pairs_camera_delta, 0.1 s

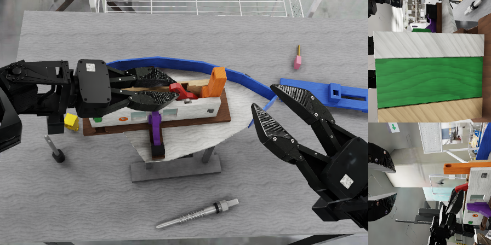R 116 -31 541, -72 -69 11, -68 66 -31, 39. L -23 -58 693, 90 -3 43, -20 -91 36, 18. Camera 867, 8 -40 -91

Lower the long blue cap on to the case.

R: position x=+0 y=+0 z=+0 grip=+1 | L: position x=-10 y=+1 z=-5 rotation rx=-0.1 ry=+0.1 rz=+0.1 grip=+1
